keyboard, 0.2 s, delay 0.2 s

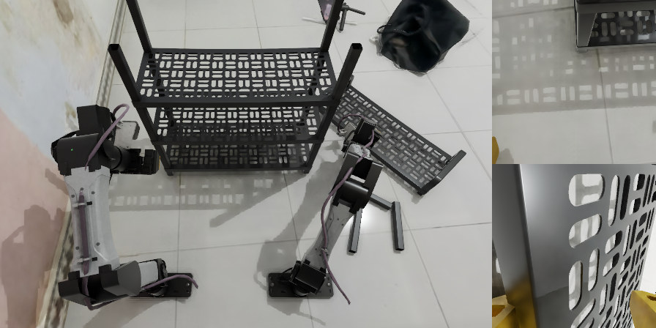R 508 901 651, 61 57 56, 42 -82 38, 57. L -293 640 385, 1 89 45, 100 1 -3, 94. Camera 940, 1 86 51, 100 -2 0

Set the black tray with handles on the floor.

R> d1 f1 w1 k1 j1
